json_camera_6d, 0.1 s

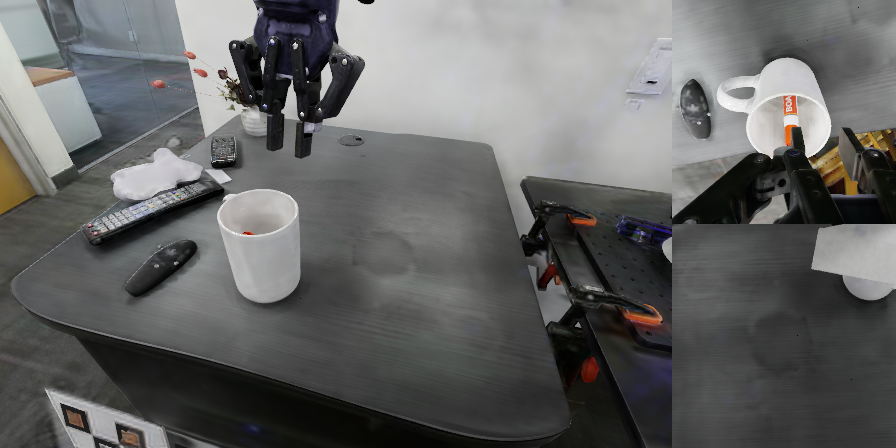R -49 -87 343, -12 87 47, 89 31 -35, 31. Camera 342, 3 -78 -62
{"arm": {"position": [-0.049, -0.087, 0.343], "rotation": [0.450, -0.374, 0.811, 0.885, 0.308, -0.349], "gripper": 0.031}}

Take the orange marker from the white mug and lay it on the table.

{"arm": {"position": [-0.072, -0.072, 0.341], "rotation": [0.369, -0.367, 0.854, 0.922, 0.265, -0.284], "gripper": 0.032}}
